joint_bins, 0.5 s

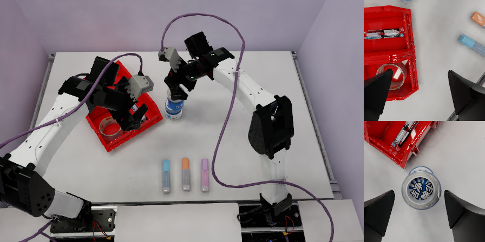R joints 29 119 111 -49 -29 -33, 414 -6 167, 21 67 -72, 95 -32 -3, 72. L joints -23 82 79 -58 22 31, 287 137 199, 29 -51 -81, -86 -50 1, 85. Camera -180 -4 953, 50 -2 -86, -3 -100 1

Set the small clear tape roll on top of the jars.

125 105 134 99 125 126 214 128 128 128 128 128 128 254
